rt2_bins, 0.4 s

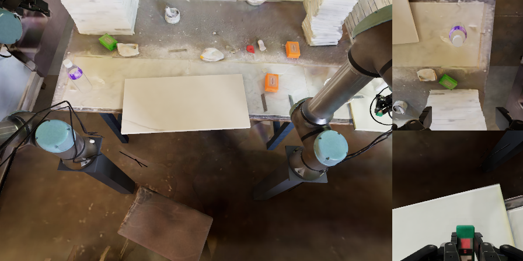R 247 -848 68, 0 0 -100, 26 96 0, 26. L 372 561 424, 48 0 -88, 0 100 0, 88. Camera -311 -25 1015, 41 1 -91, 4 -100 1

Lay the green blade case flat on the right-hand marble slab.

0 128 128 113 128 128 128 254 128 128 128 128 128 128 0
